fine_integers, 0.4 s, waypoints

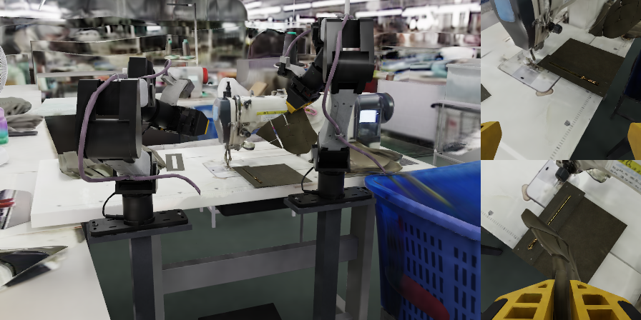R 201 -223 208, 47 34 -81, 57 -82 0, 9. L 175 72 186, 48 -78 -41, -85 -53 1, 88. Camera -964 352 418, 91 -33 -27, -34 -94 0
20088,-22302,20845,-26935,-8491,-8620,875,17485,7225,18594,19834,-10859,12791,8758

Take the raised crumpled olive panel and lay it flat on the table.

19933,-16551,22224,-25283,-11814,-7928,0,15542,6346,19021,17910,-12035,12376,8812
